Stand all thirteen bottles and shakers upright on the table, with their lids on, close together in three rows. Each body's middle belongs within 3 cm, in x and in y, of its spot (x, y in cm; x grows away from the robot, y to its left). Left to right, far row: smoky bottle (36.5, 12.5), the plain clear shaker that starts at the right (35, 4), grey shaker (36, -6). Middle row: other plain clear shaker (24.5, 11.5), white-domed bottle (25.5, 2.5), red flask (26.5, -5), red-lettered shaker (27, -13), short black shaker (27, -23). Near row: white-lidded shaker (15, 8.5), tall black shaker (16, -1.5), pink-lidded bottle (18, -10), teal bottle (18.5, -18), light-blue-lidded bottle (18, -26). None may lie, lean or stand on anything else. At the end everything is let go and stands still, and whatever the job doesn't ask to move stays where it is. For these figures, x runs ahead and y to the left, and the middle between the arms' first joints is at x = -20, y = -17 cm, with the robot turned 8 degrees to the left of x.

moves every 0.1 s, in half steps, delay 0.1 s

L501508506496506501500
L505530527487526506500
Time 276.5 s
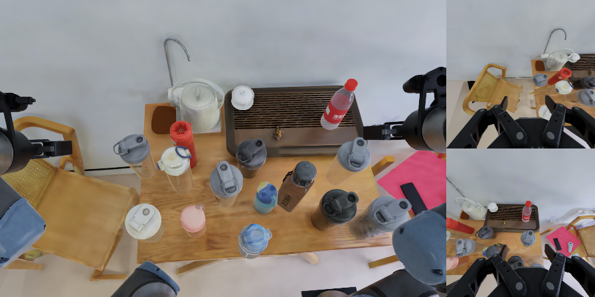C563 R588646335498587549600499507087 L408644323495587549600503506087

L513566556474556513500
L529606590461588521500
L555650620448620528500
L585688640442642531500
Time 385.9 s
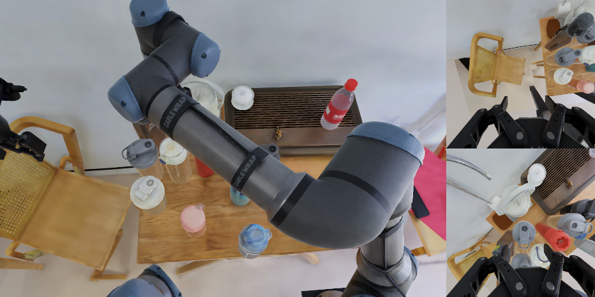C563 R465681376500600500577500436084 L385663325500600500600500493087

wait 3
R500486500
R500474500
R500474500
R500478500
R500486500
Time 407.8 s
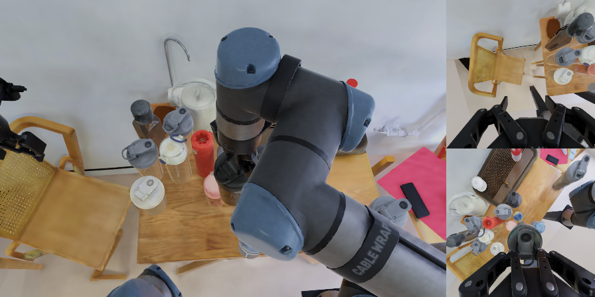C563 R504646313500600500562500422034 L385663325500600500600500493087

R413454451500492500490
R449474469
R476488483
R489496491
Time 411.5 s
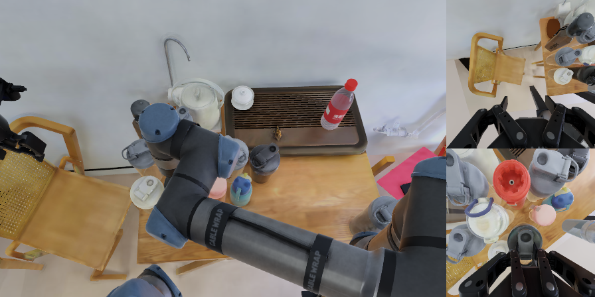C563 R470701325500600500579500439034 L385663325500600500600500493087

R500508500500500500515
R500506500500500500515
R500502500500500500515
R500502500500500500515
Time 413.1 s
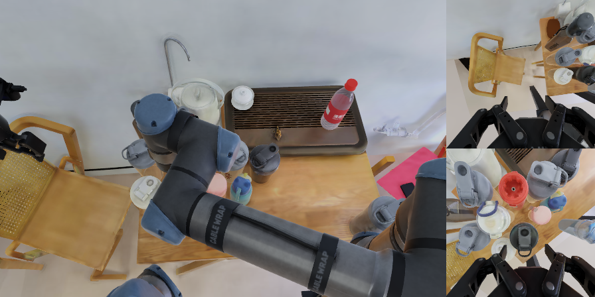C563 R471694325500600500579500439087 L385663325500600500600500493087

R500494500
hold
hold
hold
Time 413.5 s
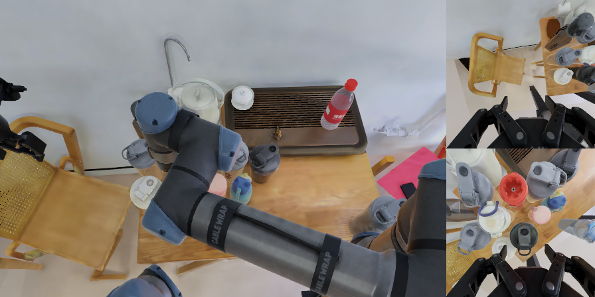C563 R471693325500600500579500439087 L385663325500600500600500493087

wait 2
R509500489
R539498463
R582496424
R632502384
R678516355500498500500
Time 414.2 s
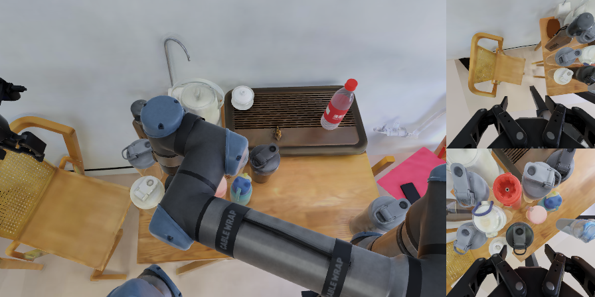C563 R473692323500600500579500439087 L385663325500600500600500493087

R712536339
R673536375
R679556379
R671572393
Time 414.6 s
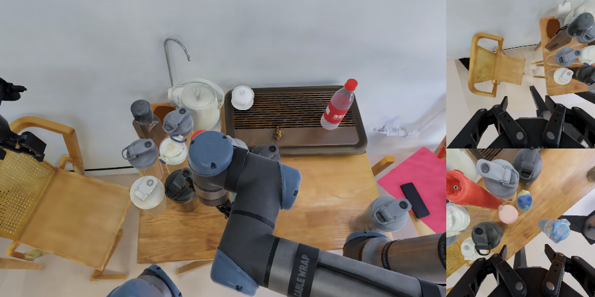C563 R497694304499600500580500439087 L385663325500600500600500493087

R661580403
R633574422
R591554449
R554536469
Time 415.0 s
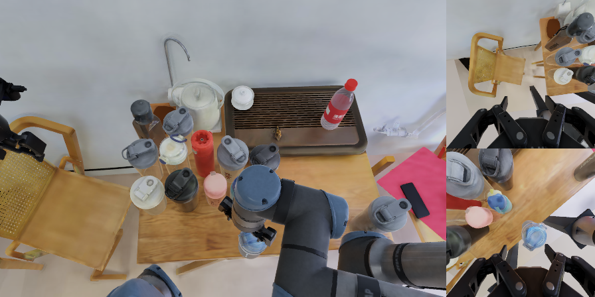C563 R516702292499600500580500440087 L385663325500600500600500493087

R528520483
R513510492
R506506497
R502504498
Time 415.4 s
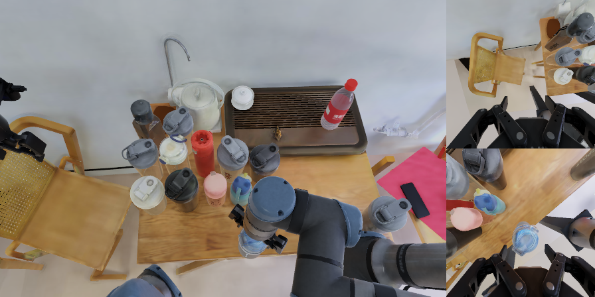C563 R520705290499600500580500440087 L385663325500600500600500493087

hold
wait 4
R500508502
R500518502
R502528502
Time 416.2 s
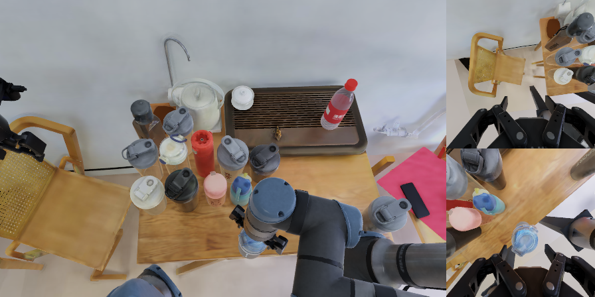C563 R521706289500600500580500440087 L385663325500600500600500493087

R502534500
R502536500
R502536500
R502534500
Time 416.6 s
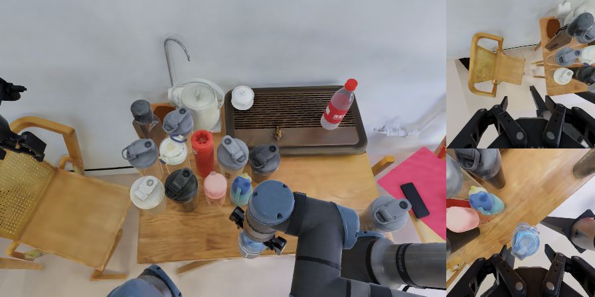C563 R521710290499600500580500440087 L385663325500600500600500493087

R502532500
R500528500
R500522500
R500520500
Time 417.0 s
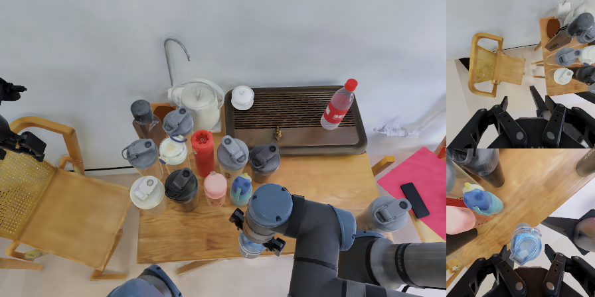C563 R521713290499600500580500440087 L385663325500600500600500493087

R500518500
R502516500
R502514500
R502510500
